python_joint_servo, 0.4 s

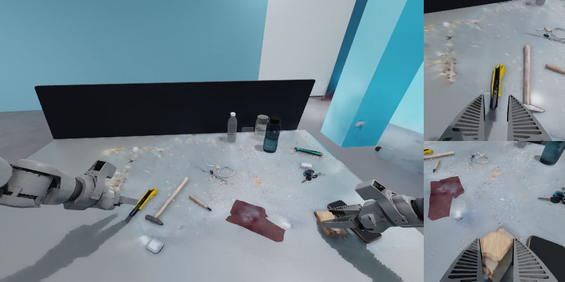R joints -116 -62 37 -108 31 -33 50, 271 -413 38, 47 40 -79, 64 -76 -1, 66. L joints 99 70 -28 -127 -93 62 23, 324 335 92, 55 -15 -82, -26 -96 -1, 49. Base. Camera -119 25 607, 86 -1 -51, -2 -100 -1
right.servo_j([-2.018, -1.082, 0.640, -1.883, 0.542, -0.576, 0.865])
right.gripper.move(0.066)
left.servo_j([1.732, 1.222, -0.496, -2.214, -1.625, 1.079, 0.400])
left.gripper.move(0.049)
base.move(0.000, 0.000, 0.000)

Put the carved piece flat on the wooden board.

right.servo_j([-2.017, -1.078, 0.639, -1.887, 0.542, -0.579, 0.858])
right.gripper.move(0.090)
left.gripper.move(0.050)
base.move(0.000, 0.000, -0.001)
